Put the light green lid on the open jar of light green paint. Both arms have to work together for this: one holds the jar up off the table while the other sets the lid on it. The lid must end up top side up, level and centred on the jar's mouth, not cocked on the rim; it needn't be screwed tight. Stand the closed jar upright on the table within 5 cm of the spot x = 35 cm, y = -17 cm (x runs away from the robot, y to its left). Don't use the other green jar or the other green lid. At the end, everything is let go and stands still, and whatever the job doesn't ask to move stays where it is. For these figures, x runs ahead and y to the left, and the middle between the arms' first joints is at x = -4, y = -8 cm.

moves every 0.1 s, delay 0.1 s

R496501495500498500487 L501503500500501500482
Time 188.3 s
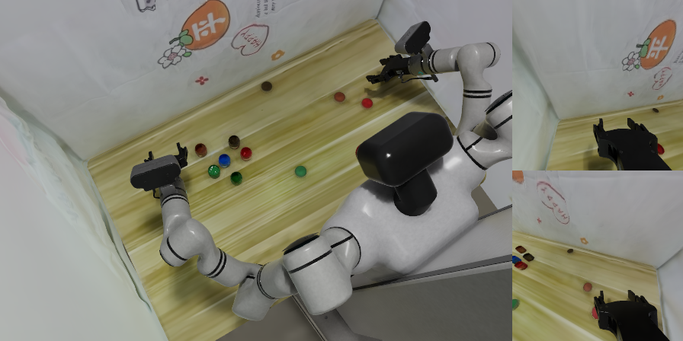C573 R586789418453581535562502578064e628751346 L445760346474559577595499532065e501748265

R493502490500497500487 L503506499500503500482
R491502488500496499491 L504508498500503500488
R491502488500496499500e516498495 L503507498500503500500
R491502488500496500500e521497496 L504508499501503499500e500499486
R500501493 L502506499e499498486
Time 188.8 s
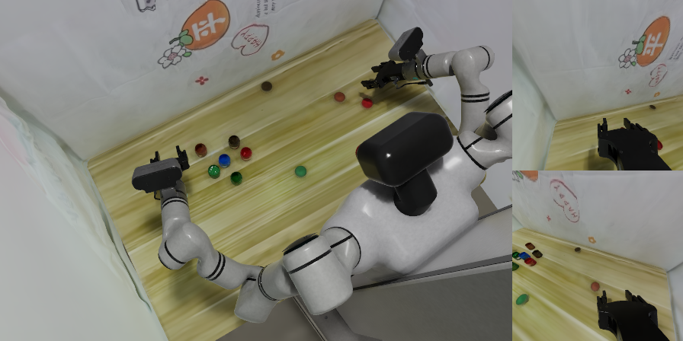C573 R581789413451581532557502582052e630751344 L447763346478558578596499527047e502748264

R497501493500498499500 L500506497500501500500
R493501491500496499500e513497500 L502506498500502501500
R491502488500496499500e517496499 L504507499500503500500
R496502490500497499500 L504508499500503499500e499498490
R494502490500496499500 L504508499500503500500e498497489
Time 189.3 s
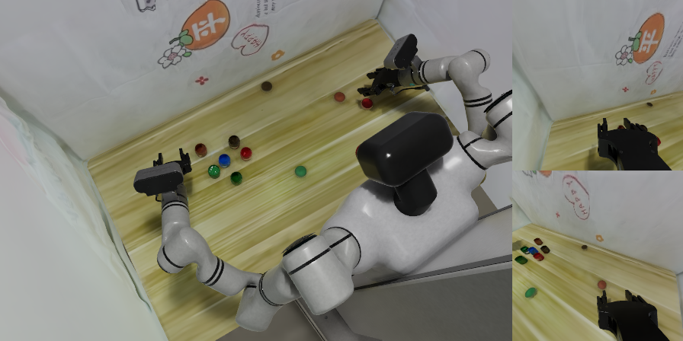C573 R578790408450582529552502585052e636750342 L448766345482558580597499523047e502747260

R492502489500496499500 L502508497500503501500
R492502488500496499500e515495500 L503508498500503500500
R494501490500497500500e519493502 L502506498
R498501493501497499500 L502506498500502500500
R494502491500497499500 L503507499500503500500
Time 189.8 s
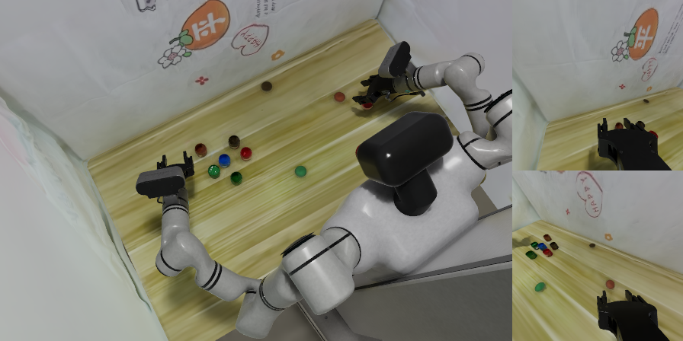C573 R574791402449582525546501589052e640748342 L450769345485557581598499519047e503747257

R492502489500496499500 L504508499500503499500e497497491
R491501488500496499500e510496504 L503507499500503500500e497497490
R491501489500496500500e513494505 L501507497500503501500
R494502491501496499500 L503507498500503500500
R493502490500496499500 L503508498500503499500
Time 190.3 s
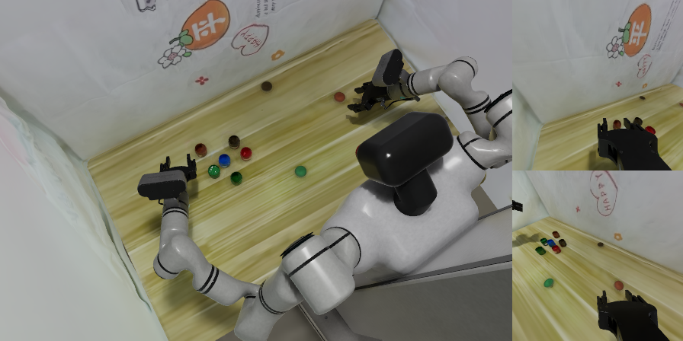C573 R569792396448583522540501592052e643747343 L452773345490557582599499513047e502746254

R493501491500497500500 L502506498
R493501491500497500500e506497504 L503506498500502500500
R492501489500496499500e508496506 L504507499500503500500
R493501490501496499500 L504508499500503500500
R491501490501496500500 L503507499500503500500
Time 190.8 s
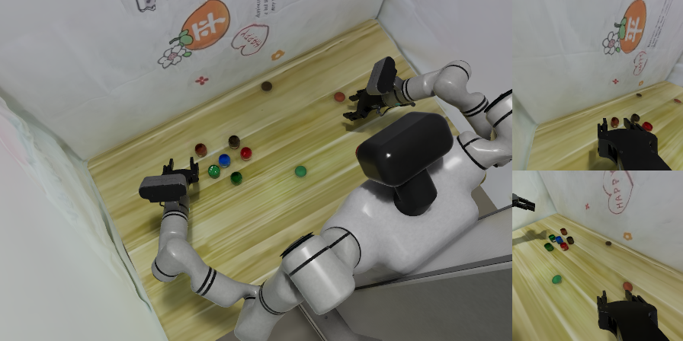C573 R566793391448584518534501594052e644747344 L453776344494557582600499508047e502746253

R491501489500496500500 L503507498500503500500e498497494
R491501489500496499500e502498506 L503507498500503500500e497497494
R490501489500496499500e503498508 L502507498500503500500
R494500493501496500500 L502506499
R494500493501497500500 L503506499500502500500
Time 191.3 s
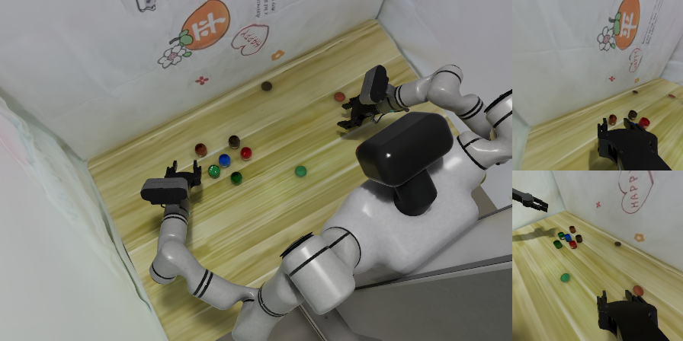C573 R561794385448584514527501596052e643747346 L455779343498557582600499503047e502745252

R492501490501496499500 L504507499501503500500
R490501488500496499500 L504508499500503500500
R490501489500496500500e500499508 L504507499500503500500
R491501489500496500500e502498509 L505507499500504500500
R492501491501496499500 L504507499500503499500
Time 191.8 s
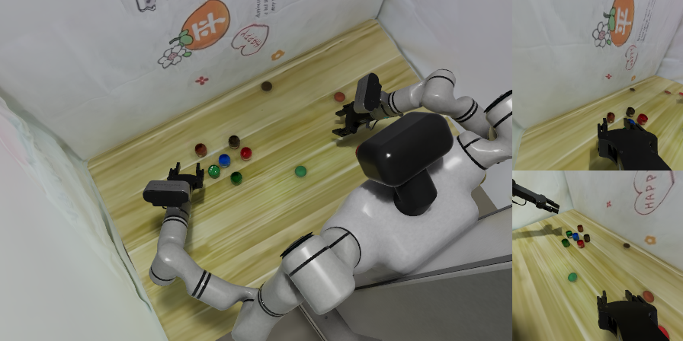C573 R557795379447584511521500598052e642747347 L457783343502556583600500497047e501745252

R491501490500496499500 L504506499500503500500
R492501491500497500500 L503505500
R493502491500497500500 L503506500500503500500
R492502490500496500500e499498508 L504506499501504500500
R491501488500496500500e498498511 L504506499500503500500
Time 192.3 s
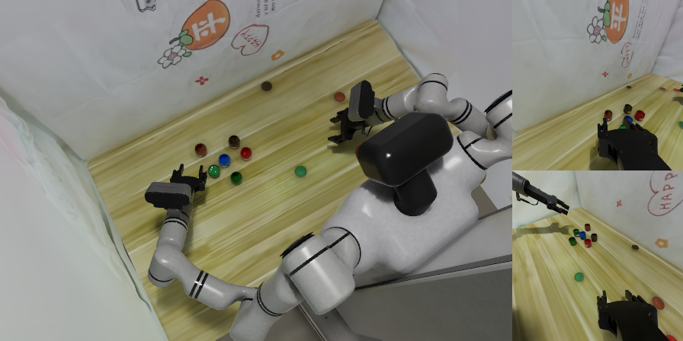C573 R553796374448585508514500599052e640747349 L458786343507556583600500492047e501745253

R492501490501496499500 L504506499500503500500
R491502490500496499500 L504507499500504500500
R490501489500496500500 L504507499500503499500
R491502489500496499500 L504506499500503500500
R493501491500497499500e496498511 L504505499
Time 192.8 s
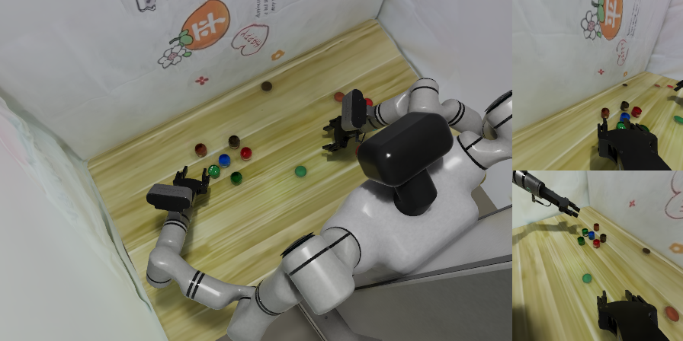C573 R549796368448585504507500600052e638747352 L460789342511555582599499487047e499745253

R492501491500497500500e498497512 L504505499500503500500
R493502491501495500500 L504506499501504500500
R492503490500496499500 L504507499501503500500
R490502489500496499500 L504506499500503500500
R490502488500496500500 L505506499500503500500
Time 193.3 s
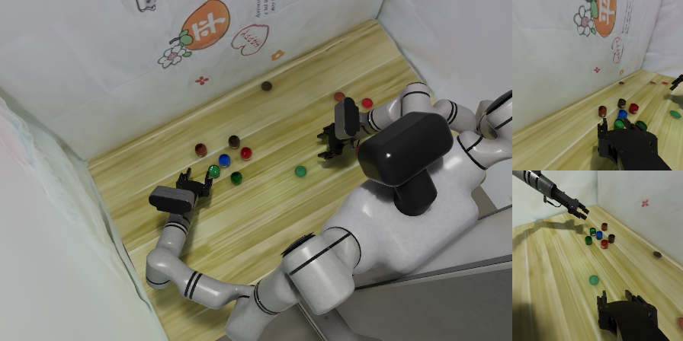C573 R545798363449586500500500600052e635747356 L462792341515555582598500482047e498744254

R491502489500496500500e494498511 L505506500500503500500
R491502490500496500500e493496514 L504506499500503500500
R493502493501496499500 L504505500500503500500
R494503493 L503505499
R493503492 L504504499
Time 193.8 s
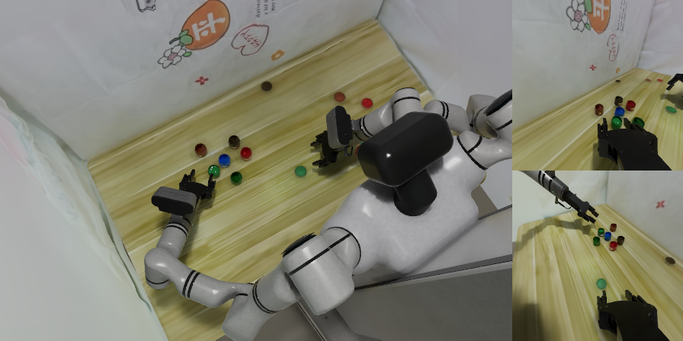C573 R541799357450587497494500600052e631747359 L464795341519555581597500477047e497744255

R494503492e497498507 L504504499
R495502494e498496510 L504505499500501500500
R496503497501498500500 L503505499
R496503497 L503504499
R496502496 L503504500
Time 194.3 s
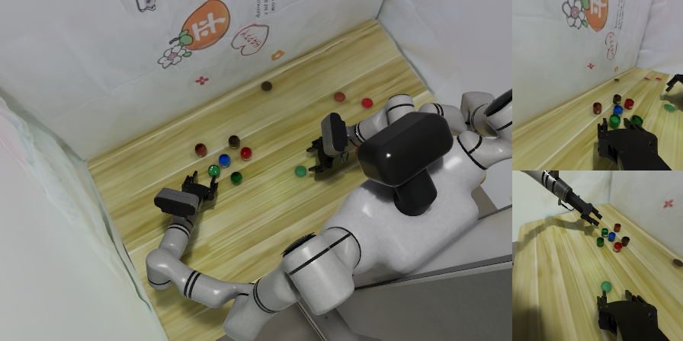C573 R539800354450587496493500600052e629746361 L466797341520555581597500476047e498744255

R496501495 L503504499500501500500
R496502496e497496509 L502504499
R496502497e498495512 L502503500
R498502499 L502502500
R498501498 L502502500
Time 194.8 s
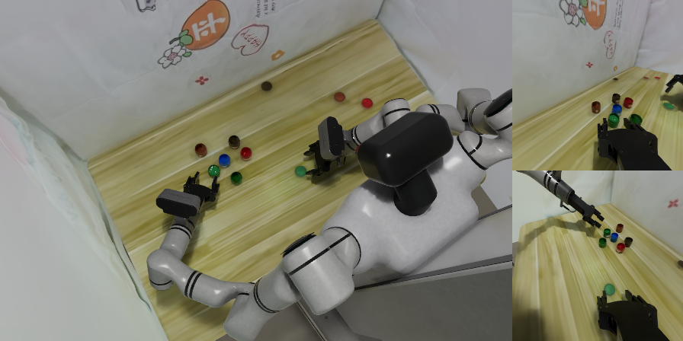C573 R537801352450587496492500600052e627746363 L467799340521555581597500475047e498745255

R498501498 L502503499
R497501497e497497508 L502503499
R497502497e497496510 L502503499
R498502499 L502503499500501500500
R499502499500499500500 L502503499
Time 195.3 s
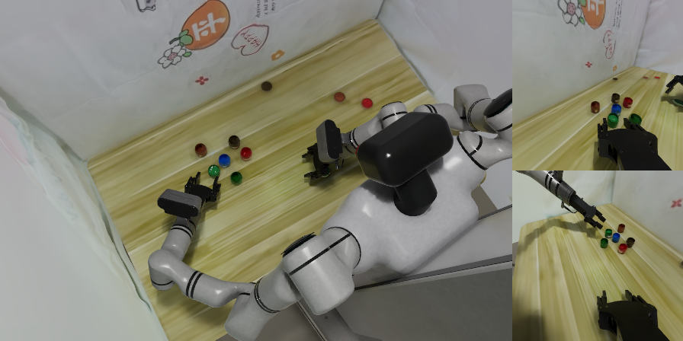C573 R536802350450587496492500600052e626745365 L467800340521555581597500475047e499745255

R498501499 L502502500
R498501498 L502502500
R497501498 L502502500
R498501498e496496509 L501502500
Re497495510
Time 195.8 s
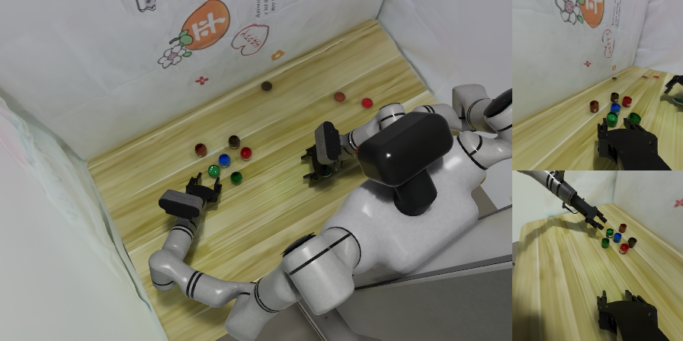C573 R535803349450586495492501600052e625745365 L468800340522555581597500474047e499745255

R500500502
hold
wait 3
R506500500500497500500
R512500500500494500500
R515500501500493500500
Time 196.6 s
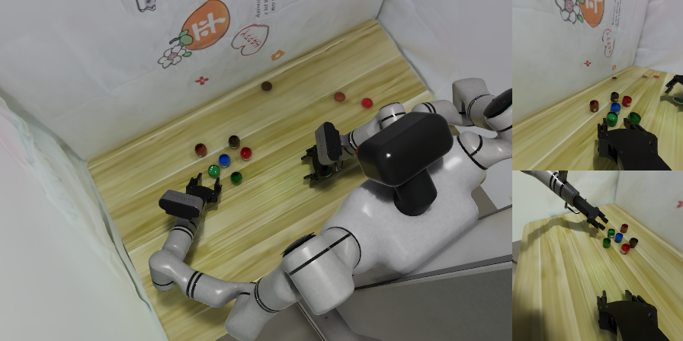C573 R536802349450586494488500599052e626743369 L468801340521555581597500474047e499745255

R515500501500494500500
R513499502500495500500
R512499501500495499500
R511499501500496500500
R509499501501496500500
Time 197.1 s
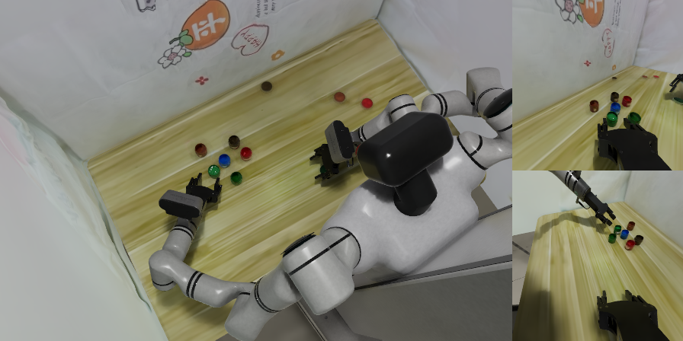C573 R542802349451587489478500598052e632739373 L468801340521555581597500474047e499745255

R509500501500496500500
R506500500
R506500501500499500500
R506500500500498500500
R506500500
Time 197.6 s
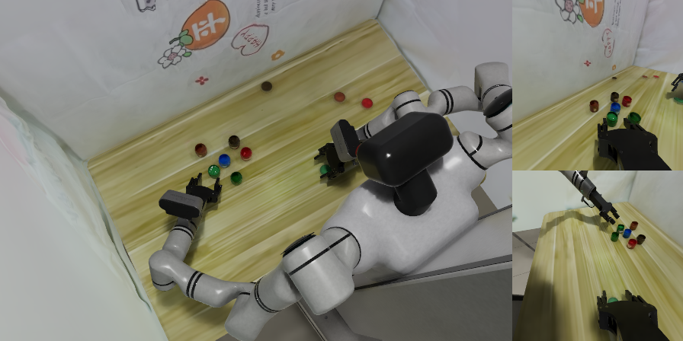C573 R546802349452586486473500596052e636736375 L468801340522555581597500474047e499745255

R506500500500498500500
R506499499
R505499500500498500500
R504500500
R504500501
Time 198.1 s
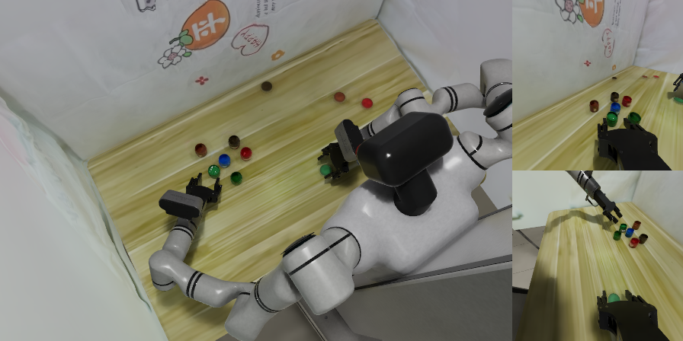C573 R548802349452586485470500595052e638735376 L468801340522555581597500474047e499745255

R505500500500499500500
R505500499500498500500
R504500499
R504499500500498500500
R505499500
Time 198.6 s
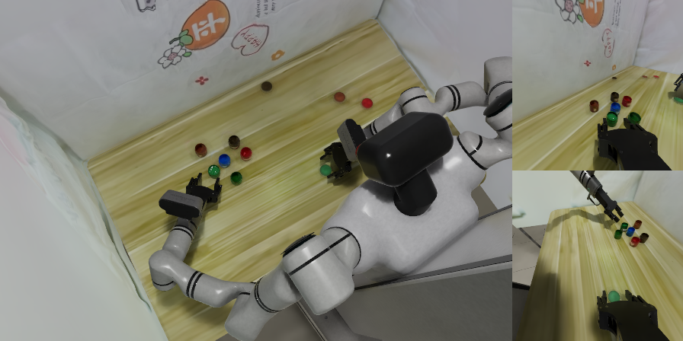C573 R550802349453587484468500595052e640733376 L468801340522555581597500474047e499745255

R504500500
R504500500500499500500
R503499500
hold
hold
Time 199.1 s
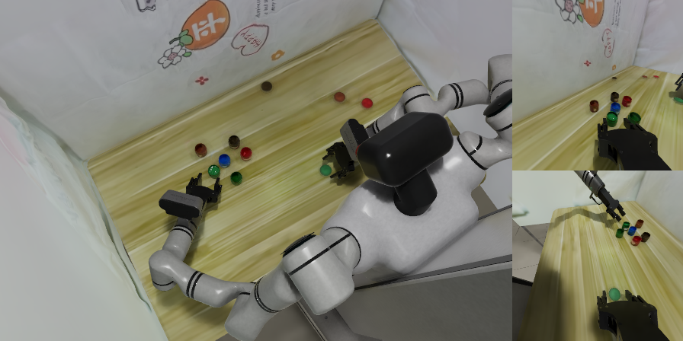C573 R552802349453587483466500594052e642732377 L468801340522555581597500474047e499745255

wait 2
R500501500 L501501501
R500502500 L501502502
R499503501 L501503502
R499503501 L501503502
R499503500 L501503502
R498503500 L501503502
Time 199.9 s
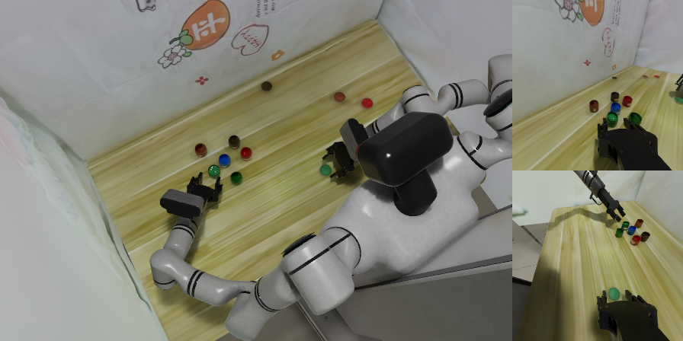C573 R552803350453587483466500594052e642732377 L469802341521555581597500474047e499745256

R498503500 L501503502
R499502499 L501503502
R499501499 L501503502
R499502500 L501503502
R498503500 L501503502
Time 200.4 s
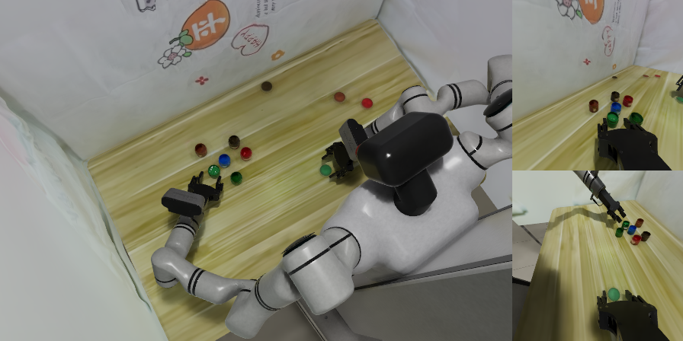C573 R552804350453587483466500594052e641732376 L469803342521555581597500474047e499745257

R498503499 L501502503
R498503499 L501502503
R498503500 L501503503
R498503500 L501503502
R498502499 L501503503
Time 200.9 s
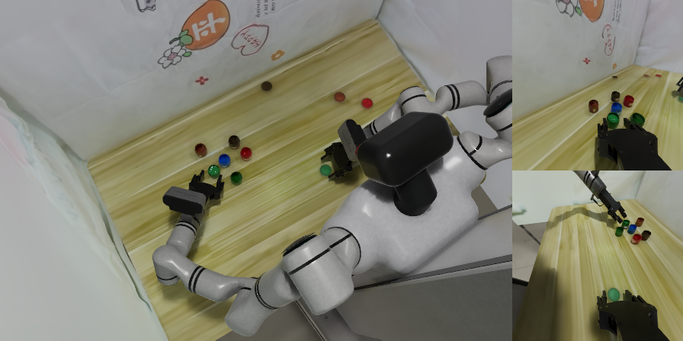C573 R551805350453587483466500594052e641733376 L469804343521555581597500474047e499746258

R498502499 L501503503
R498502500 L501502502
R498502500 L500502502
R498502499 L500502502
R498503499 L501502503
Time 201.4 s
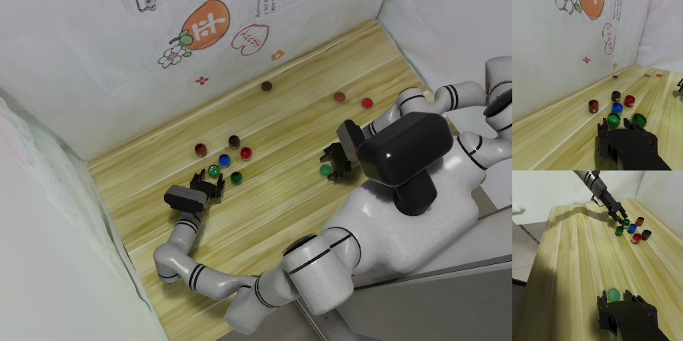C573 R551806350453587483467500594052e641733376 L470806345521555581597500474047e499746259

R498503499 L501502503
R499503499 L501503503e496498499
R499503499 L501503503e496498499
R499503499 L499502502
R498503499 L499502501
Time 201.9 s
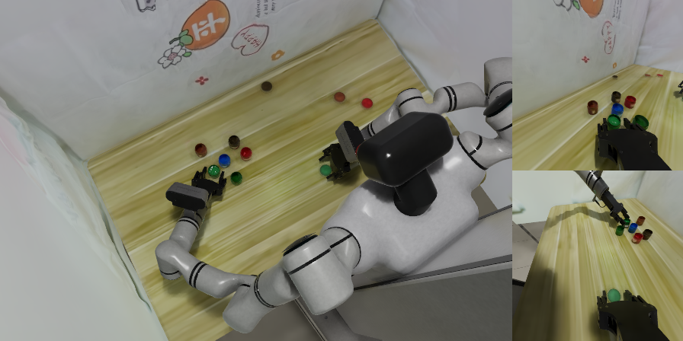C573 R550808350453587483466500594052e640734376 L471807346522554581597500474047e498746259

R498502499 L500501502
R499502499 L500502502
R499503499 L500503502
R499504499 L500503502
R499503499 L501503502
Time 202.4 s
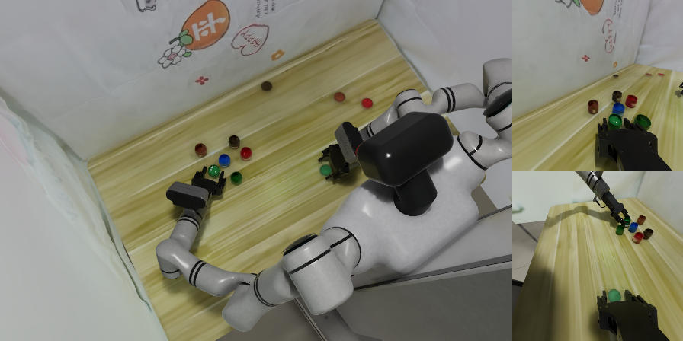C573 R550809350453587483466500594052e640734375 L470808347522555581597500474047e498746260

R499503499 L501503502
R499503499 L500503502
R500503499 L500503502
R500503499 L500502502
R500503500
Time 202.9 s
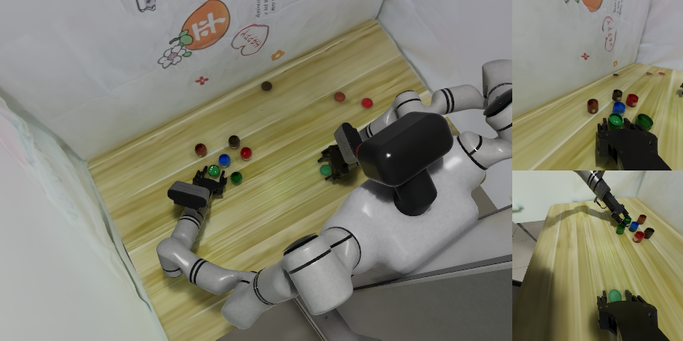C573 R550810350453587483466500594052e640735375 L471810348522555581597500474047e498746261

R499503499 L499501501
R499504499 L499503500
R499504499 L499503500
R500503499
R500503499 L499501501
